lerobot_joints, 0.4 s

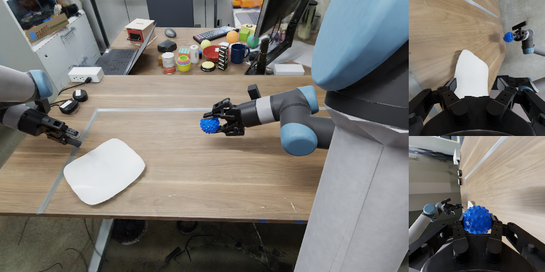R joints -190 -65 122 -147 -26 0, 549 18 126, 15 89 -44, -7 -43 -90, 47. L joints -154 -51 87 -82 -138 68, 510 443 90, -9 -87 -49, -32 -44 84, 85. Camera 18 19 626, 69 3 -72, 2 -100 -2
{"right_j1.pos": -189.7, "right_j2.pos": -64.5, "right_j3.pos": 121.5, "right_j4.pos": -147.2, "right_j5.pos": -25.9, "right_j6.pos": 0.3, "right_grip.pos": 55, "left_j1.pos": -154.3, "left_j2.pos": -51.2, "left_j3.pos": 86.8, "left_j4.pos": -82.2, "left_j5.pos": -137.7, "left_j6.pos": 68.0, "left_grip.pos": 100}

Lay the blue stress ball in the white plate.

{"right_j1.pos": -189.7, "right_j2.pos": -64.5, "right_j3.pos": 121.5, "right_j4.pos": -147.2, "right_j5.pos": -25.9, "right_j6.pos": 0.3, "right_grip.pos": 8, "left_j1.pos": -170.9, "left_j2.pos": -55.3, "left_j3.pos": 96.1, "left_j4.pos": -107.3, "left_j5.pos": -145.4, "left_j6.pos": 79.3, "left_grip.pos": 100}
